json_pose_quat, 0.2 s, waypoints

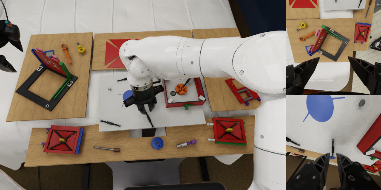R 337 6 91, -24 -10 -97, 38 -92 0, 18. L 478 447 249, 0 0 -100, -100 -2 0, 83. Camera 89 34 735, 44 -2 -90, -4 -100 0
{"right": {"position": [0.337, 0.006, 0.091], "rotation": [0.027, 0.972, 0.193, -0.128], "gripper": 0.018}, "left": {"position": [0.478, 0.447, 0.249], "rotation": [0.000, -0.714, 0.700, 0.001], "gripper": 0.083}}

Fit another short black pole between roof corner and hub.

{"right": {"position": [0.333, 0.005, 0.076], "rotation": [0.027, 0.972, 0.193, -0.129]}, "left": {"position": [0.478, 0.448, 0.249]}}
